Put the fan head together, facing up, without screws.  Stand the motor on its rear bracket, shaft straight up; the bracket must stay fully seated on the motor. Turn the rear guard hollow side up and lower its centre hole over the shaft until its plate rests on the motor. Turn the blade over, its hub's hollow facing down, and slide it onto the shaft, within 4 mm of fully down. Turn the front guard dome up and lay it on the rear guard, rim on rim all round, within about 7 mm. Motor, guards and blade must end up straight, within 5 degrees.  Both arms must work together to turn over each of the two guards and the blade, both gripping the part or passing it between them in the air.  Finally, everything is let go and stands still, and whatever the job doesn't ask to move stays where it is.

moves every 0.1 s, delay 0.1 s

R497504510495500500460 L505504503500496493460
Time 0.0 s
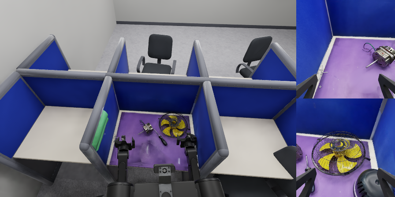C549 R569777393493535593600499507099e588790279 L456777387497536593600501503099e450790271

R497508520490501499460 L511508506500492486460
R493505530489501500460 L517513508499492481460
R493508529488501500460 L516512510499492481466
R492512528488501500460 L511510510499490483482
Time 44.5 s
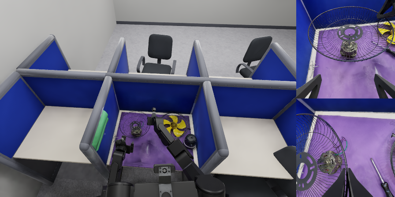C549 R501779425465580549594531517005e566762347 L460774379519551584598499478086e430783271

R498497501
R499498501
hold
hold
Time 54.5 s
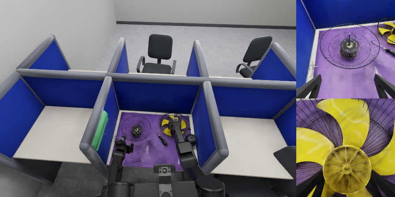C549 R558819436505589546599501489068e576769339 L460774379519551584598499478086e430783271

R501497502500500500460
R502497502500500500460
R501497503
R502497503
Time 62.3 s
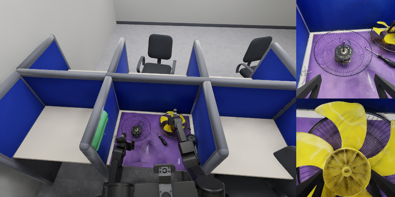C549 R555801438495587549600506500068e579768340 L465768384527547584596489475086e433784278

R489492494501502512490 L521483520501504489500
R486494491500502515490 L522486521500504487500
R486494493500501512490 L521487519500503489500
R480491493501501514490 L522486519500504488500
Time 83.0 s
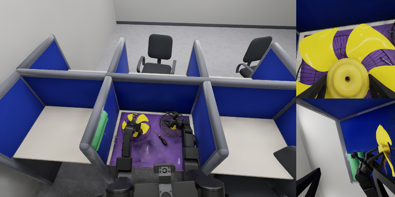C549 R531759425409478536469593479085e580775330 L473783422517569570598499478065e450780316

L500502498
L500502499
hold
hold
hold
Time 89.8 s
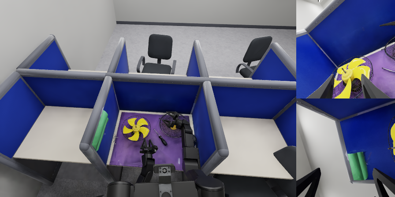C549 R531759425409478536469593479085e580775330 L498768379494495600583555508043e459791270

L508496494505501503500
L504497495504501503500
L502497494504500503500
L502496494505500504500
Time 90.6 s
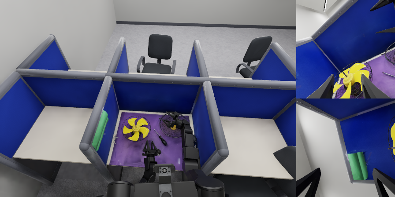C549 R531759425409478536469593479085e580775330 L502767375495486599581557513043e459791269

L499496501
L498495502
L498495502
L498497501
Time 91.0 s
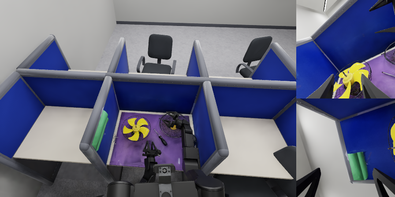C549 R531759425409478536469593479085e580775330 L502767375495486599581557512043e459791269

L499498501
L500498500
L500498500
L500498500
L500498501
L500498501
L500498501
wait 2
R501501500e500501499
R501502501502502498500e500501499
R502503502504503495500e499501498
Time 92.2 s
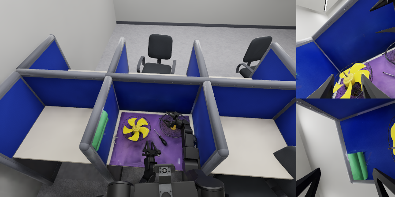C549 R531759425410478536469593480085e580775330 L502767375495485599581558513043e458791269

R502506502505504491500e499502498
R503505503508505489500e499502498
R503505502510505487500e498502497
R504506502511506486500e498503496
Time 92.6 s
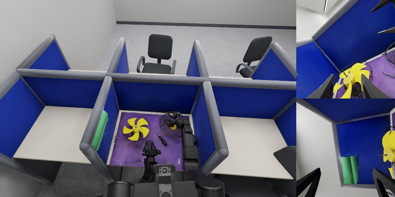C549 R532761427409487540482598491085e580775330 L502767375495485599581558513043e458791269

R505505502512506484500e497504495
R504507500513506482500e497504494
R504504500516506481500e496505494
R503506498516504479500e496505493
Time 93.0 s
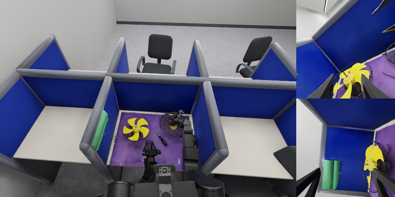C549 R535764429412502547508599513085e580776329 L502767375495485599581558513043e458791269

R503505498517503478500e496505494
R502505497518503476500e496505493
R500506495517501477500e495505493
R497507492517498476500e494505493
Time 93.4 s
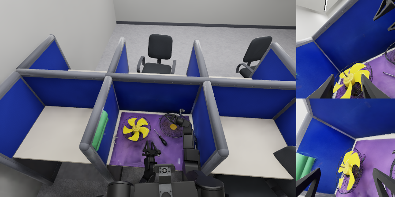C549 R537768429418519554543582537085e580777327 L502767375495485599581558513043e458791269

R496509491517497475500e494505493
R494510490516496475500e493506493
R493513488515494475500e493506493
R493515487513493475500e492505493
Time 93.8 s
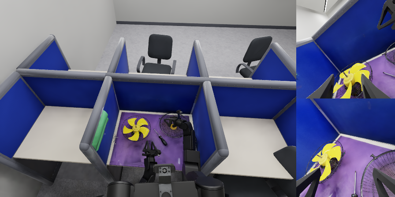C549 R538773426426536557567546558085e580778325 L502767375495485599581558513043e458791269

R495518486511492474500e493505493
R495519485510490475500e493505493
R497521484508490476500e493505493
R500523484506490477500e493505493
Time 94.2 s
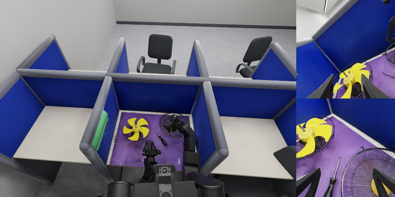C549 R538782421437554555569506572085e579779323 L502767375495485599581558513043e458791269

R501524482504490478500e493505493
R504523482502490479500e493504494
R505522482500490481500e493504494
R506520483499491483500e493504495
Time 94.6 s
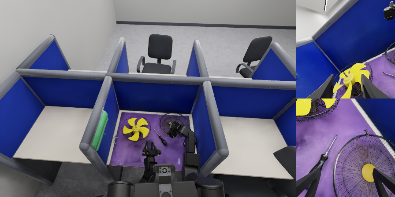C549 R542793415451572550553479582085e579781321 L502767375495485599581558513043e458791269

R507519483499492484500e493504494
R507518483498493486500e493504493
R506515484497494489500e494504494
R505512487498495491500e494503496
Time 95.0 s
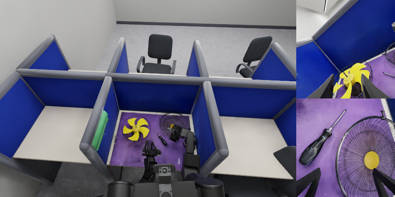C549 R548802409465583543536470588085e578781320 L502767375495485599581558513043e458791269

R504509489498497492500e494503496
R500507491498498495500e494503496
R497504494e495502497
R495501497e495502497
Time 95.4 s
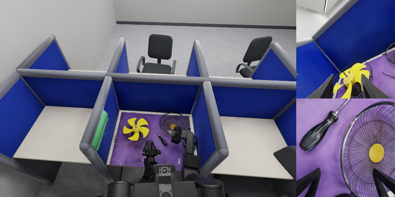C549 R552806406473588539529468590085e578782319 L502767375495485599581558513043e458791269

R494500497
R494500498
R494500498
R494500498
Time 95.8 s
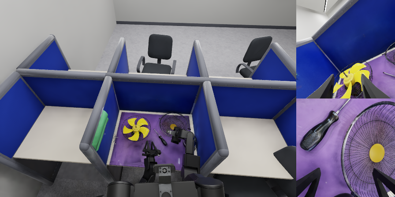C549 R552806405473588539529468590085e578782319 L502767375495485599581558513043e458791269

R496501498
R499501499
hold
hold
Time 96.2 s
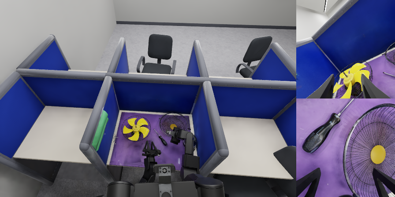C549 R551806405473588539529468590085e577782319 L502767375495485599581558513043e458791269

hold
R499504501500499500460
R498507502500499500460
R499512502499499498464
R501515502499500498485e522496500
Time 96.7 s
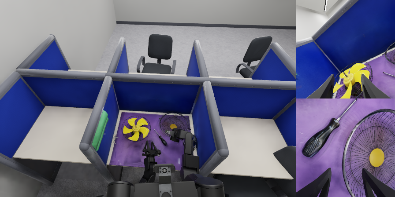C549 R548806406471586541529467590043e577782319 L502767375495485599581558513043e458791269

R503519501e526495501
R506522500497499497500
R502523502497499498500
R500522505497499499500
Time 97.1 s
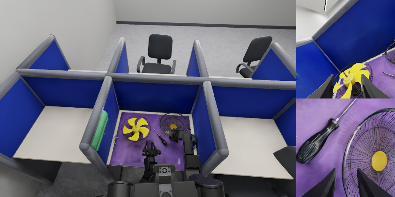C549 R547811408471586541529467590034e583781320 L502767375495485599581558513043e458791269

R505515503497499498466
R508507502498500497466
R508500503500500498481
R506502501500500499491
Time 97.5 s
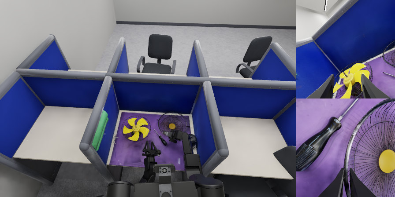C549 R546815408471587540529469590009e584780320 L502767375495485599581558513043e458791269

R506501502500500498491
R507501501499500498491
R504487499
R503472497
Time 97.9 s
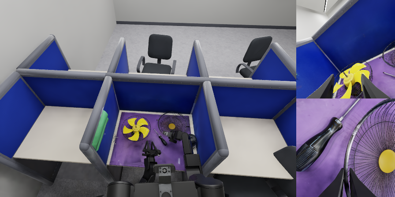C549 R547815408472588538527469591009e583780321 L502767375495485599581558513043e458791269

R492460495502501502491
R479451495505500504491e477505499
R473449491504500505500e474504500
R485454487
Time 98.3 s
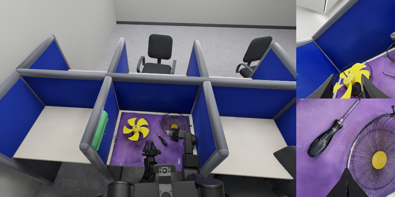C549 R547802404475590537528470591000e578781320 L502767375495485599581558513043e458791269

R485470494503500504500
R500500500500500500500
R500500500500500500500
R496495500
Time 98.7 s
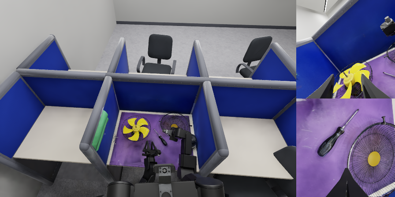C549 R545795401475589538527469591000e572782320 L502767375495485599581558513043e458791269

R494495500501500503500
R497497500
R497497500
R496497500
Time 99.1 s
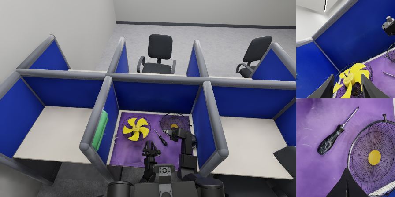C549 R545795401476590537528469591000e572782320 L502767375495485599581558513043e458791269

R496497500
R496498501
R496498500
R497498500
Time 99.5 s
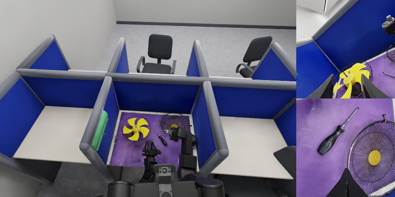C549 R545794401475589537528470591000e572782320 L502767375495485599581558513043e458791269

R498498500
hold
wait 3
R500503501e501500499
R502511502499503501500e504501497
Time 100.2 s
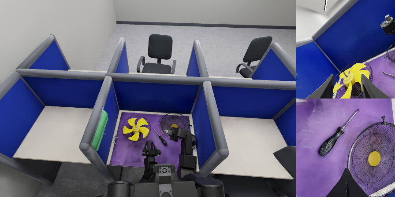C549 R544794401473589538528469591000e572782320 L502767375495485599581558513043e458791269

R507522504498507501500e508503493
R511529505499507501500e512503491
R515535502499507499500e514504488
R520534501499506497500e515504488
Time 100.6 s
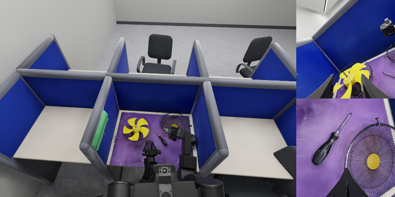C549 R544798405472586543538468587000e572783319 L502767375495485599581558513043e458791269

R516525499499503497500e512502492
R510515497498501498500e508501496
R507511496498500497500
R507511496498500498500
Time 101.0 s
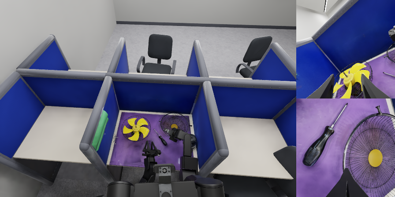C549 R546803407474585546542467585000e575783316 L502767375495485599581558513043e458791269

R508511495497500497500
R509511495497500497500
R508510496498501498500
R506508496
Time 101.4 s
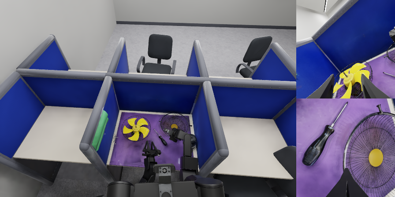C549 R547804406475585545542468585000e575783316 L502767375495485599581558513043e458791269

R502505497
hold
hold
hold
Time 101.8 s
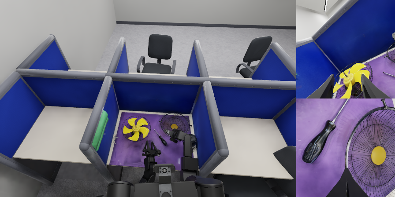C549 R548806405476586544541468585000e576784316 L502767375495485599581558513043e458791269

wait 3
R501503502500500500535
R501507503499500499535
R501510503499500499526
R499509504499499500506
R499510504
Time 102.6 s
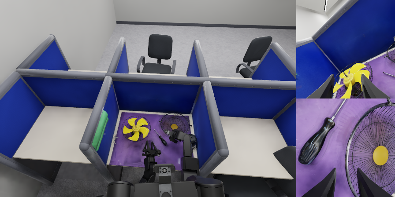C549 R548809406476587543541469585034e578783316 L502767375495485599581558513043e458791269

R499510506
R498508507
R498506508
R498505507
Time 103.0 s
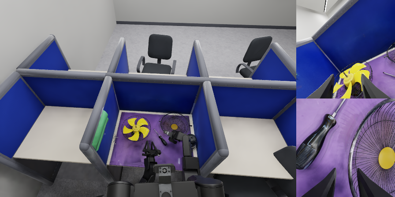C549 R548814407476587542541469586034e579783317 L502767375495485599581558513043e458791269

R499501505
R498500505
R499501507
R498502507e506496506
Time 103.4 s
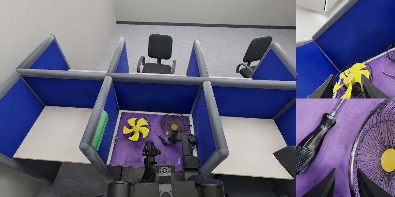C549 R547817408476587542541470586034e580782317 L502767375495485599581558513043e458791269

R499503507
R499501505
R498498504501500500466
R498495504501500500466
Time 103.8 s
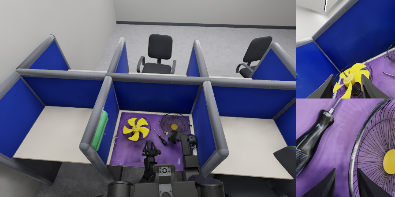C549 R547819409477588542541469586026e582781319 L502767375495485599581558513043e458791269

R497495503501500500481
R497496503501500501492
R497496503501500501493
R497496503501500501493
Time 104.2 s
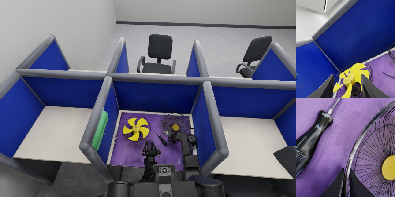C549 R547819410478588542541469586008e582781319 L502767375495485599581558513043e458791269

R497496503
R498496503
R498496502
R499497502
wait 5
R498493500
R496487501
R492478502
R487471503
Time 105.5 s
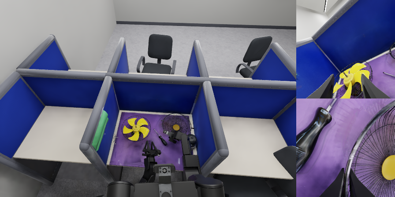C549 R548817409480589541541470586008e581781319 L502767375495485599581558513043e458791269

R485467502503499502493
R485466500502500502493
R486464498503500502493
R485463496503500503493e485501500
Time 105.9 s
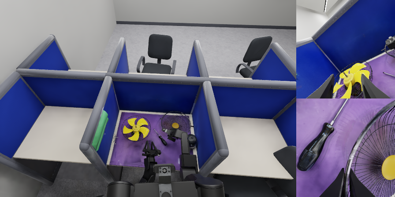C549 R545807408480589540540470586008e575782320 L502767375495485599581558513043e458791269

R487463492503500502493e487501499
R490464490503500500493
R488475494503499502493
R492488499503500502493e497501499
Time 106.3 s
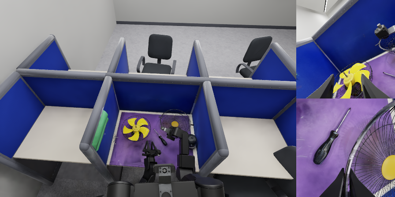C549 R541795405480589541540469586008e570782320 L502767375495485599581558513043e458791269

R499496499e504500499
R499498498
R502499498
R502500498
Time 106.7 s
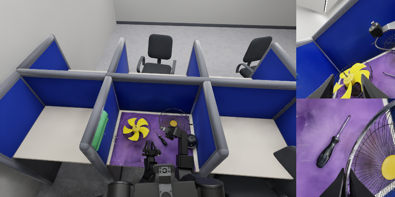C549 R539793405478588542541469586008e568782320 L502767375495485599581558513043e458791269

R502500498
R501501499
hold
hold
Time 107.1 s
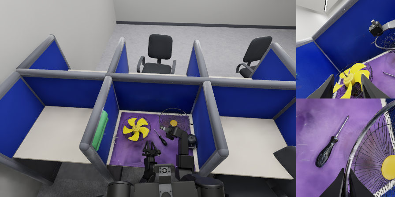C549 R539792405478587543541468586008e569782320 L502767375495485599581558513043e458791269

hold
R500500499500500501493e501500500
R496497501500500504493e501500500
R492493503501501508493e501500501
R488490505501501511493e501499501
R485486505501502514493e502499502
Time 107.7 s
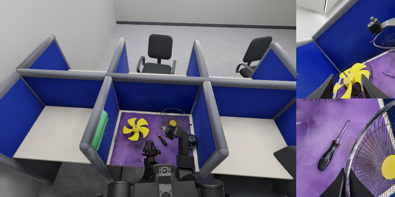C549 R537791405471585544544472585008e569782320 L502767375495485599581558513043e458791269

R482483506501502518493e502499502
R480478507501502521493e502499503
R481475508500503523493e502498504
R482471509500503524493e503498505
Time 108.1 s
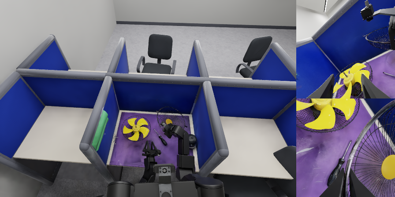C549 R529782406449573545554486583008e570782320 L502767375495485599581558513043e458791269

R483467509499503526493e503497506
R485463509498503528493e503496507
R488461510497503529493e503496507
R492461510495502530493e503496507
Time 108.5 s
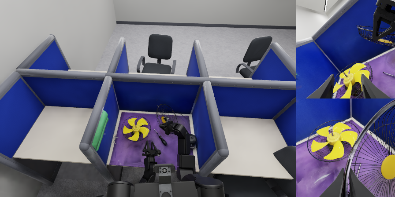C549 R521767408425548546558514580008e571782321 L502767375495485599581558513043e458791269

R495460510494502530493e503496508
R499462511492502530493e504496507
R502464510491501530493e504496506
R505467511490501529493e503496507
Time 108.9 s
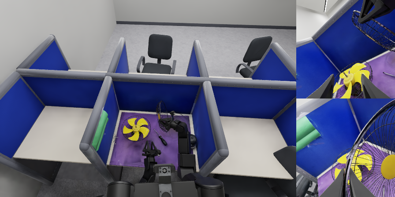C549 R520750411411515544545549575008e572781322 L502767375495485599581558513043e458791269

R507469510488500529493e503496506
R508473510487498527493e503496507
R508476511487498525493e503496507
R509479512487498525493e503496507
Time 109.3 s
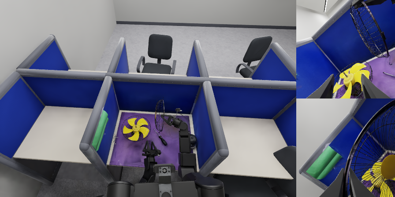C549 R523738414411485543517577561008e574780323 L502767375495485599581558513043e458791269

R508483509487496523493e503496506
R507487510486495520493e503496506
R506489510487495518493e503496506
R505489509489495516493e502496506
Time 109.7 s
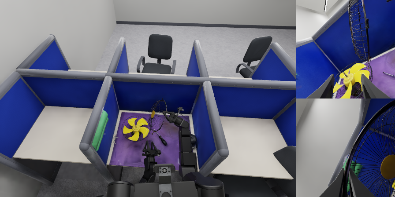C549 R526731416416466543486589542008e575779324 L502767375495485599581558513043e458791269

R503492507489495514493e502497505
R503494507490495512493e502497505
R502495505492496510493e502497505
R501495506494497508493e501497505
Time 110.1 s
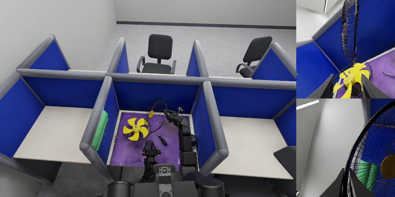C549 R528728418421457543465590525008e576779325 L502767375495485599581558513043e458791269

R500496504496497505493e500497504
R500497505497498504493e500497504
R501497504e500498504
R501498504
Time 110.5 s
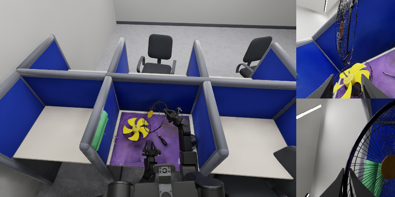C549 R528728418422455543459589519008e576778326 L502767375495485599581558513043e458791269

R501498504
R501498504
R501498504
R501498503
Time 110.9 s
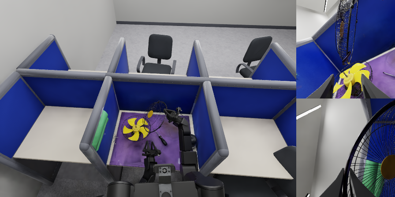C549 R528728419422455543458589518008e576778326 L502767375495485599581558513043e458791269

hold
hold
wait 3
L497498503496505503500
L495496506493511507500
